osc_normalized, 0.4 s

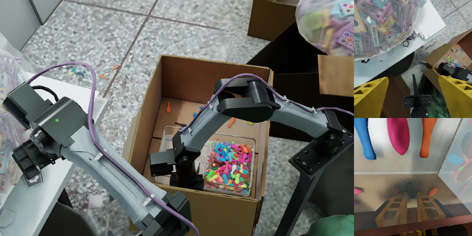R 183 44 -156, -20 6 -98, -70 -70 11, 14. L 277 349 303, 46 -2 -89, 0 -100 2, 93. Camera -279 463 1094, 47 -38 -80, -63 -78 0

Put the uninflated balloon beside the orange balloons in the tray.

[-0.003, 0.001, 0.001, 0.003, 0.000, 0.006, 1.00, 0.000, 0.000, 0.000, 0.000, 0.000, 0.000, -1.00]
